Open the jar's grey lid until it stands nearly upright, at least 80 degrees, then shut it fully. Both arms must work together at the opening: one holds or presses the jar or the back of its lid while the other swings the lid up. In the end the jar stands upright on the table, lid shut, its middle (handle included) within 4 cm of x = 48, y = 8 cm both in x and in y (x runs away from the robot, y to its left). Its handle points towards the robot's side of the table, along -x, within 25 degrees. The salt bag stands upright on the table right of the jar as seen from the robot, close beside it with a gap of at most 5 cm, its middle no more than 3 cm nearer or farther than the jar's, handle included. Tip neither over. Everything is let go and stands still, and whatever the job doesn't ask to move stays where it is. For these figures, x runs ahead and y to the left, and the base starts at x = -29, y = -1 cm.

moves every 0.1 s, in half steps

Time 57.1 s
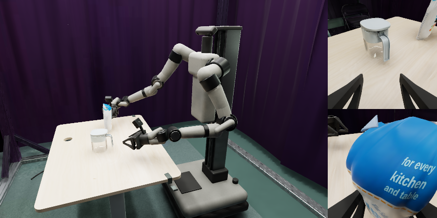C520 R407629562498521402400500502046e489579606 L450630492411526537539500592054e579606495

R500504500500500500460
R500502500502500501460
R499494491
R500484483
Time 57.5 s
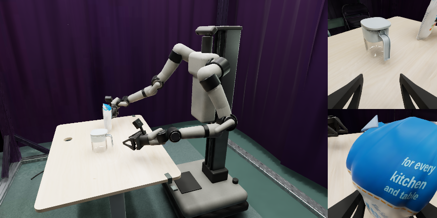C520 R407629562498521402400500502046e489579606 L450631492411525537539500592054e579606495

R498478457500508500490
R496476433497516501490 L499490504
R499476436497514501490 L500492506
R497476442497516501490e557558555 L497492501e501498498
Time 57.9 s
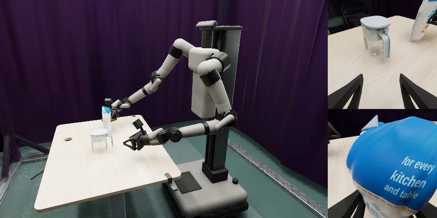C520 R409629548492521403400501509046e489573603 L450630492411526537539499592054e579600496

R480476453501522503490e582604564 Le501512498
R482482443499526502490e597632550 L501514498
R508508422501528498490e588612516 L503518497
R522526419500526494490e560572491 L501506498
